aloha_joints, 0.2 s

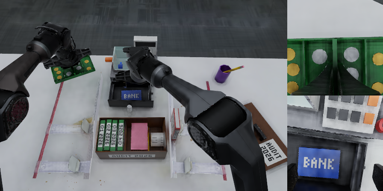R joints 36 129 -104 -10 51 33, 450 -23 96, 29 5 -96, 12 -99 -2, 94. L joints -10 128 -111 10 60 -42, 521 233 107, 31 14 -94, 41 -91 -1, 5. Camera 13 -38 692, 54 0 -84, 0 -100 0
[-0.180, 2.239, -1.940, 0.172, 1.047, -0.737, 0.05, 0.622, 2.258, -1.819, -0.183, 0.898, 0.578, 0.94]

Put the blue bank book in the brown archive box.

[-0.180, 2.239, -1.940, 0.172, 1.047, -0.737, 0.00, 0.658, 2.318, -1.895, -0.195, 0.944, 0.618, 0.95]
